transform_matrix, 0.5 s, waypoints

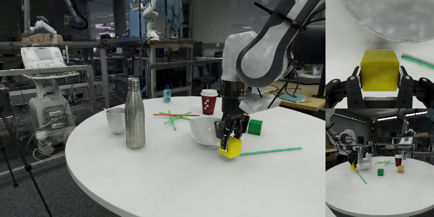R 497 105 50, -1 0 -100, 0 -100 0, 51. Camera 77 622 363, 81 -51 -29, -53 -85 0
matrix: 1.000 -0.002 -0.007 0.497 -0.002 -1.000 0.001 0.105 -0.007 -0.001 -1.000 0.050; gripper: 0.051

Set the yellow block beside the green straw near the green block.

matrix: 1.000 0.003 -0.004 0.492 0.003 -1.000 -0.004 0.098 -0.004 0.004 -1.000 0.028; gripper: 0.010
